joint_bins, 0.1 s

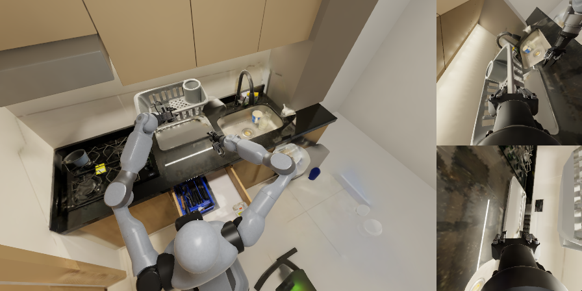R joints 72 34 -116 92 24 -7 -17, 696 -327 128, 82 19 -54, 52 14 84, 47. L joints 130 84 -124 -41 -29 13 48, 769 -157 371, 59 -63 -51, -65 0 -76, 26. Camera -142 -11 1185, 55 -26 -80, -42 -91 0

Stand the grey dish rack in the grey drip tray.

134 118 128 129 120 137 126 142 128 128 128 128 128 128 128 0
